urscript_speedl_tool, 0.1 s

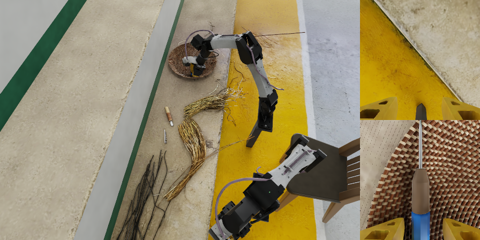R 80 1125 1032, -41 90 -14, -20 6 98, 31. L 154 910 126, -32 91 -25, -63 0 78, 35. Camera 1153, 0 85 53, 100 0 0

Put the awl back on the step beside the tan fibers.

speedl(in_tool([0.001, 0.011, 0.012, -0.06, 0.05, -0.03]), a=5) # right
rq_move(204) # right
speedl(in_tool([0.000, 0.000, 0.000, 0.00, 0.00, 0.00]), a=5) # left
rq_move(158) # left
